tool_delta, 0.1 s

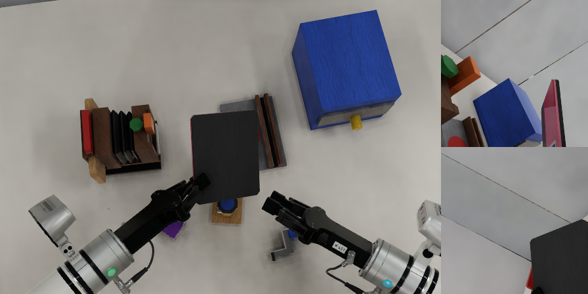R 77 738 116, -86 7 51, 31 86 40, 28. L -30 754 151, 75 15 65, 46 -82 -34, 7. Camera 921, 0 97 26, 100 0 0

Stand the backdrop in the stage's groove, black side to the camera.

R504497499499488481500 L501500498501489518493
